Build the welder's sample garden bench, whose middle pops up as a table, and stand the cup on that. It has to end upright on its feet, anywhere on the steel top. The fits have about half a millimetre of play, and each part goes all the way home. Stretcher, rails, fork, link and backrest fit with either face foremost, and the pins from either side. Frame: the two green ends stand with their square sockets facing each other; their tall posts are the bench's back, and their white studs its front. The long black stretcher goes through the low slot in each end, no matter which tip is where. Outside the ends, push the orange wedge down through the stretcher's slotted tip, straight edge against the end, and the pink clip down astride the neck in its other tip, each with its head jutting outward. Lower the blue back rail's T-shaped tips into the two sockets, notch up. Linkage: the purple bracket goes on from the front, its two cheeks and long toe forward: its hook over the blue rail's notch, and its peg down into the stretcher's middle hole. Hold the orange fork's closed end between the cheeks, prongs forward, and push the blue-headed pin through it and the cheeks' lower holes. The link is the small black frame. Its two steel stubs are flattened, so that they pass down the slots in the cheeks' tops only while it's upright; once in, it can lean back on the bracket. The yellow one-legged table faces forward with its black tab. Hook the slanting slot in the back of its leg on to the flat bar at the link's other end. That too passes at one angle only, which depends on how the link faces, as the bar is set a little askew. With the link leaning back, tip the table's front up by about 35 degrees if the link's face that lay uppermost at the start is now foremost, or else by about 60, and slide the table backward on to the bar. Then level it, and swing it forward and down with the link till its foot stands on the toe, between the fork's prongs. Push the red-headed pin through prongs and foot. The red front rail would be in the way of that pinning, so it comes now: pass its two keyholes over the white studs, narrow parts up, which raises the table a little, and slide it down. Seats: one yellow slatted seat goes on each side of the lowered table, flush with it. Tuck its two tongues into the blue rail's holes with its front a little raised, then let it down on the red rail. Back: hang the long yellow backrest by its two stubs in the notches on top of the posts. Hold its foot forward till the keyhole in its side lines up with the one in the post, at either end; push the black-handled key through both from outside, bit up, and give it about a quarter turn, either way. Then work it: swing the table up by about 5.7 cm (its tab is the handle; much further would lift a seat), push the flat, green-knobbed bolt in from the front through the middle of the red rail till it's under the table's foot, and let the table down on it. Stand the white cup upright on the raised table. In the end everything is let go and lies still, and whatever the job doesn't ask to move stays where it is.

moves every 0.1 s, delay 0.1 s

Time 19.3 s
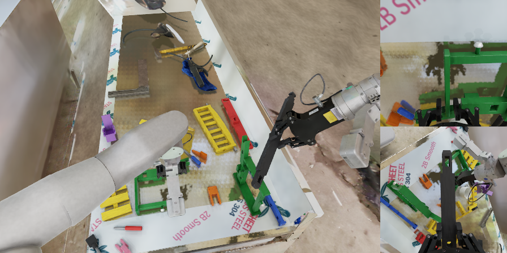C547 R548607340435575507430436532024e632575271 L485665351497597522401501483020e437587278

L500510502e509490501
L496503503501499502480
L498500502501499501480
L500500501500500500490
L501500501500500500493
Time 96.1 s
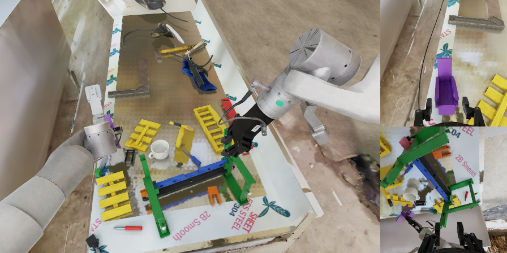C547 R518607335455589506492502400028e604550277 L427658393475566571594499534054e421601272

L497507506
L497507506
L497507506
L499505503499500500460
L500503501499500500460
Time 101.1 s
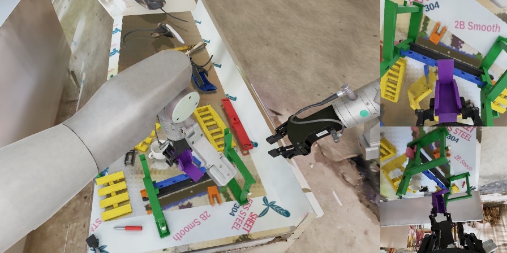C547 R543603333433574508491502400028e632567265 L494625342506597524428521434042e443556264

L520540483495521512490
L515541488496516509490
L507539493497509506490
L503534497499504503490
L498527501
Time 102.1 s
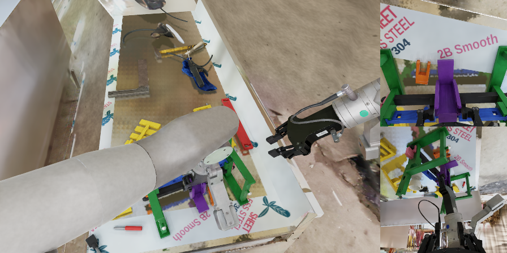C547 R542603333433574508491502400028e632567265 L504652335494598517407501463042e456561271

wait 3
L500502500
L500502501
L499502504
L497500508
L496500509
L496500509
L496500509
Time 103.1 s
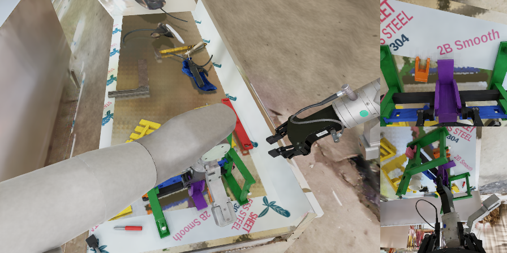C547 R542603333433574508491502400028e632567265 L503653338494598517407501463042e456562272

L497500509e497508505
L498500506e497507504
L501502501
L500503500
L500504501
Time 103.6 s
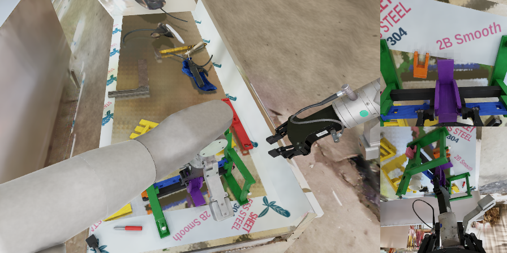C547 R542603333433574508491502400028e632567265 L502653340493598517407500463042e456565274

L500504500
L500504500
L500504500
L500505500
L500505500
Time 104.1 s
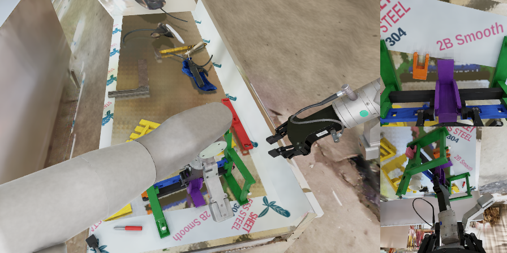C547 R542603333433574508491502400028e632567265 L502655341494598517407501463042e456565274

L500504500
L500502500
L500502500
L500502500
L500502500
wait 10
L500502499500500500520
L500502499500500500520
L500502499499500500517
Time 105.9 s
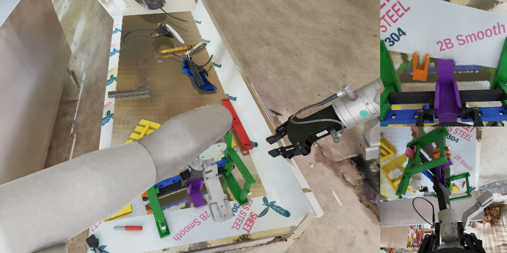C547 R542603333433574508491502400028e632567265 L502656341494598517407501463050e456566275

L500499501500500500505
hold
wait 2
R496497502499500505492 L500490499
R491494504497500509492 L501481497
R489492508495501515495 L500470496501501499500
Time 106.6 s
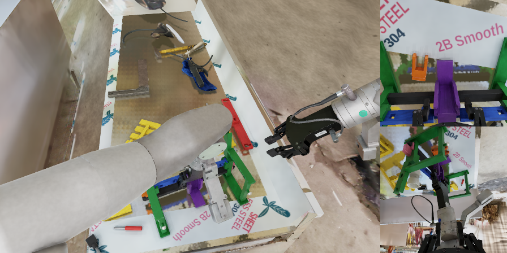C547 R541603332430572506491500400024e633568265 L502654340493598517407500463061e455565274

R487490510493502518500 L497465495502502498500
R487491512490504522500 L490457493506505494500
R486490514488506526500 L484452490508507491500
R487492515484508527500 L478448487510510489500
R487493515481510528500 L477449486511512488500
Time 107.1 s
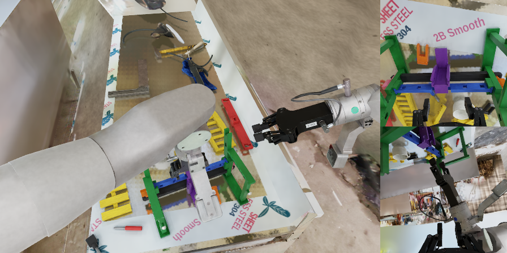C547 R533596336410544501490483402021e634574268 L499637337502597523405509469061e445556265

R488495515478511527500 L478454486510512489500
R490499514477512525500 L480459487509511490500
R490500514476513522500e506523500 L484466489508509492500
R491501513474513521500e506522499 L486471490507508493500
R492503513472513519500 L490478492505507495500
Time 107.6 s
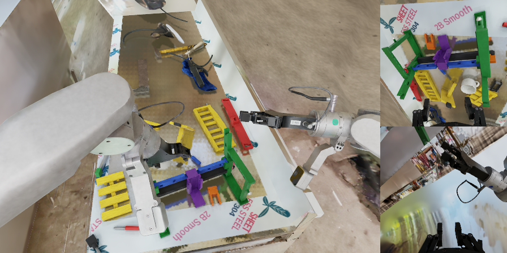C547 R526590345401496517489438422021e636585270 L488614330526589538405531494061e421556246

R492507513471514517500 L491482494504505496500
R491505511471514515500 L496491497502503497500
R491507510471514513500 L499497499
R492508510471514512500
R492510509469514510500
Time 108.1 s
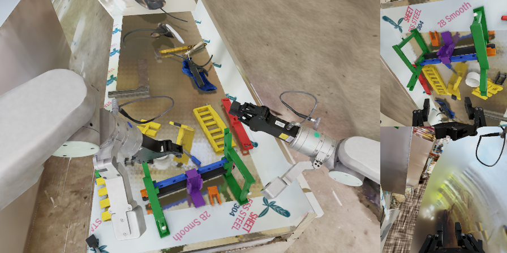C547 R522592353414486549497405468021e637589270 L485608328533586540407535502061e415558241

R491513509469513508500e496503507
R489512507470513507500e492502512
R490517507468514505500
R489518505468513503500
R488516505469512502500
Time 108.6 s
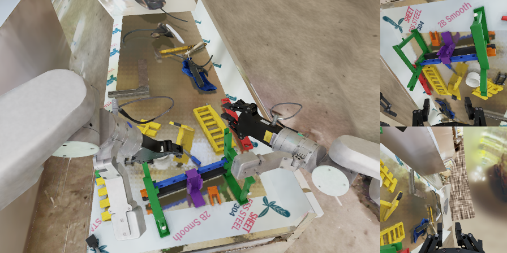C547 R520600359430509571509403521021e635589274 L485608328533586540407536502061e415558241

R489516506470513501500 Le498504503
R490518506470514499500 Le498504503
R489520505469513498500
R488521505469514497500e459492530
R489522506469515495500e454491529
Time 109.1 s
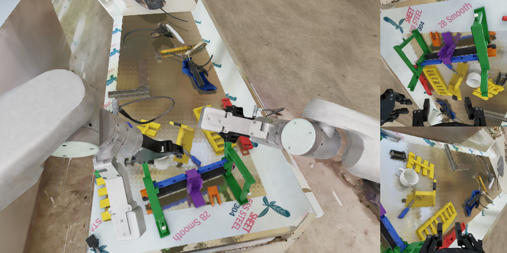C547 R516613362452557567523434572021e619582287 L486608328534585539407536502061e414559241

R486529503469515495500
R487532504470516494500
R487536504471518495500
R491536508473520493500
R492535515480522495500
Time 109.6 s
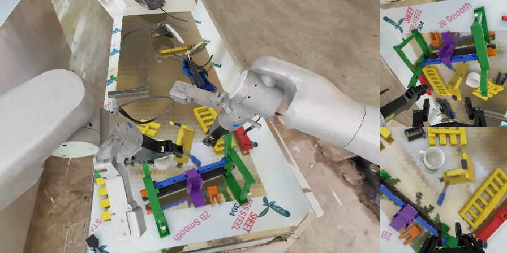C547 R510632362474591533544481588021e593574297 L486608328534586539407536502061e414559241

R491535520486524497500
R493540517491521500500
R494541516497518502500
R495539508497512503500
R499536504498508502500e495516505
